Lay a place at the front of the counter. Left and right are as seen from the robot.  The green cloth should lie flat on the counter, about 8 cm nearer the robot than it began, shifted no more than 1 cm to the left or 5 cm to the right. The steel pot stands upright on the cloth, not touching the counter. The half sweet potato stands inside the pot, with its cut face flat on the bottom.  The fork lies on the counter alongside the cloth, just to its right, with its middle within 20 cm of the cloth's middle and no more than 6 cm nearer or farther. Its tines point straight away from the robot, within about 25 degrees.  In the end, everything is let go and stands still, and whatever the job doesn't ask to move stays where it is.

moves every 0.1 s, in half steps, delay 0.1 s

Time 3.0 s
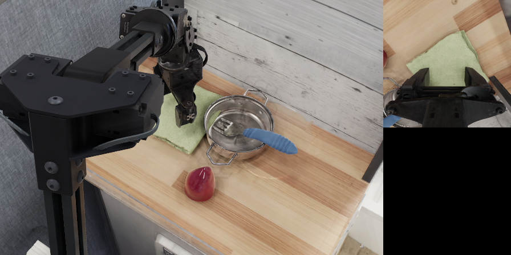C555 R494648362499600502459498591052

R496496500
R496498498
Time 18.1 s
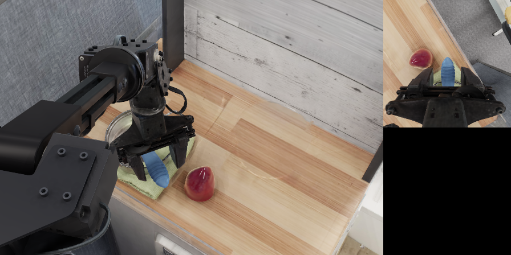C555 R490642332508598481407500463040

R494522501
R494510501
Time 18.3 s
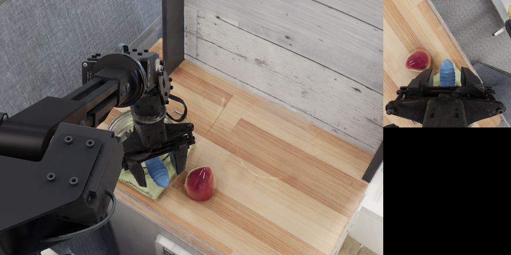C555 R490645332508598480407500464040

R496506500
R496506500
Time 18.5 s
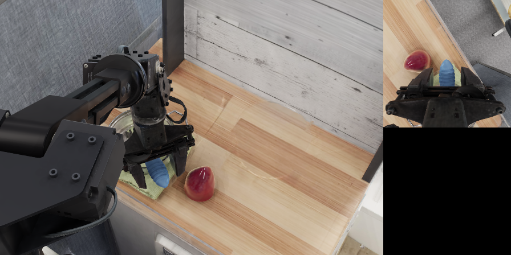C555 R490645332508598480407500464040

R496504500
R496502500
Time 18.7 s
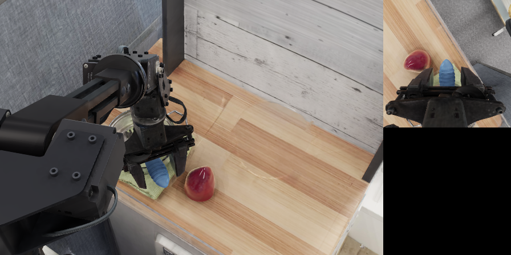C555 R490645332508598480407500464040

hold
hold
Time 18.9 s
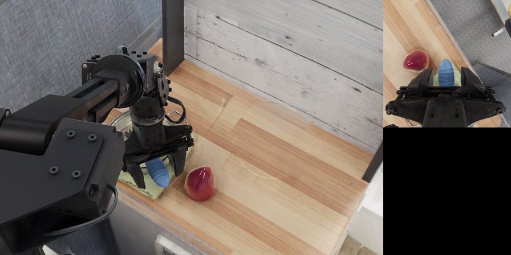C555 R489646332508598480407500464040

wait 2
R500500500500500500492
R500500500500500500492
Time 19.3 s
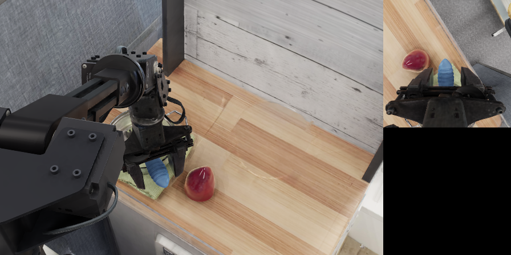C555 R489646332508598479407500464039

R500500500500500500484
R500500500500500500484
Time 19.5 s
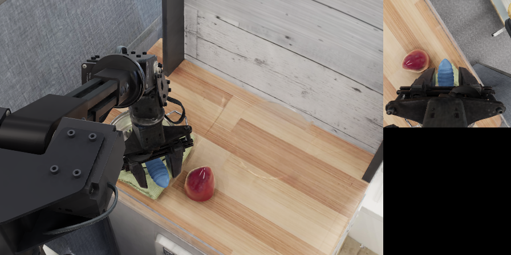C555 R489646332508598479407500464033

R500500500500500500484
R500500500500500500486
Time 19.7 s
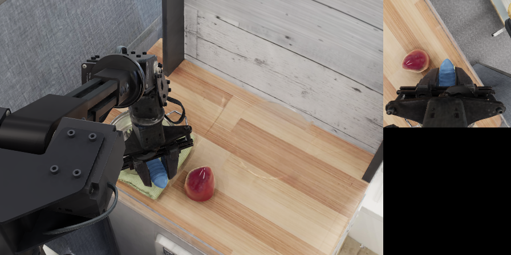C555 R489646332508598479407500464022

R500500500500500500492
R500500500500500500492
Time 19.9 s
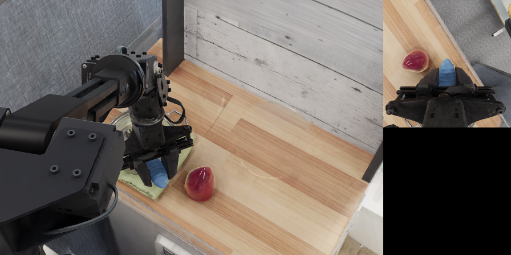C555 R489646332508598479407500464022

R500476504500500500492
R503452506
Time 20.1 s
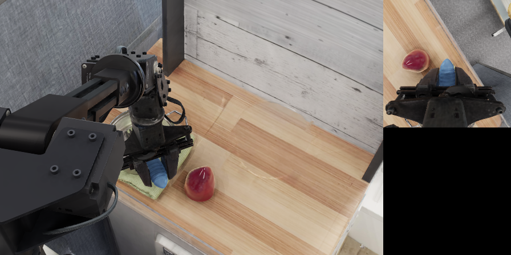C555 R489646332508597479407500464022

R503438506
R503430512506500499490
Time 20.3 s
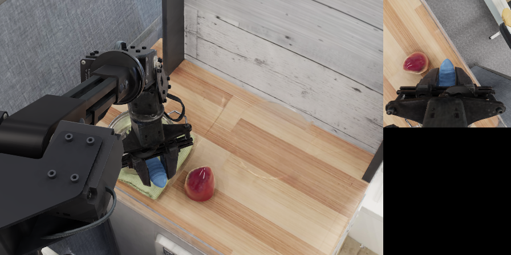C555 R489642331507597476407498464022

R501454510
R503480508
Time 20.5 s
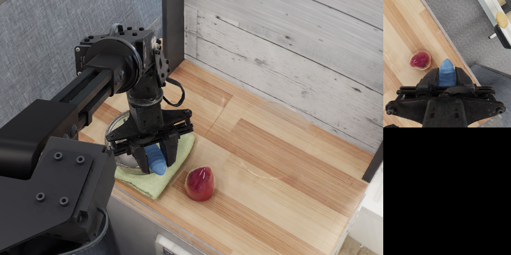C555 R489637332508597478406499465022

R502490504
R502492504
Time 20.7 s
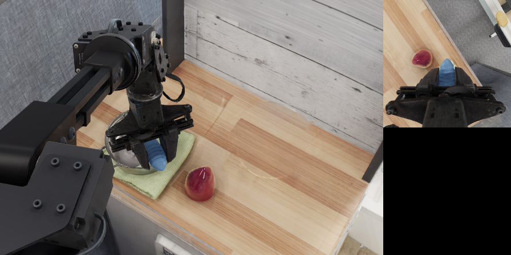C555 R489636332508597478406500465022

R502492502
R500490504
R500492504
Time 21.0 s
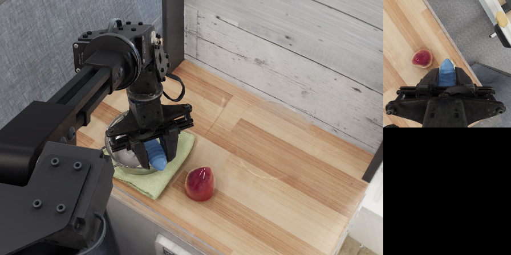C555 R489636332508597478407500464022

R500496502
hold
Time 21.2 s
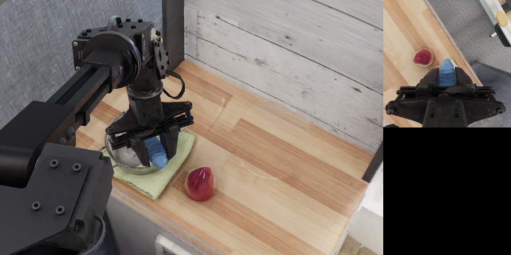C555 R489635333508597479407500464022

hold
R519498488504514500490
R538498476508528499490
